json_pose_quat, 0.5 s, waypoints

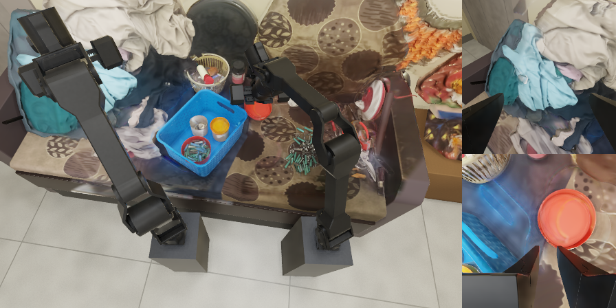R 422 -6 111, 37 16 -91, 18 -98 -10, 17. L 288 419 397, 72 48 -51, 55 -84 -1, 85. Camera -177 48 849, 47 2 -88, 4 -100 -1
{"right": {"position": [0.422, -0.006, 0.111], "rotation": [0.067, -0.975, -0.078, -0.195], "gripper": 0.017}, "left": {"position": [0.288, 0.419, 0.397], "rotation": [0.146, -0.833, -0.247, -0.474], "gripper": 0.085}}

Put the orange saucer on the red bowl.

{"right": {"position": [0.456, -0.085, 0.043], "rotation": [0.090, -0.974, 0.118, -0.173], "gripper": 0.018}, "left": {"rotation": [0.146, -0.833, -0.248, -0.473]}}
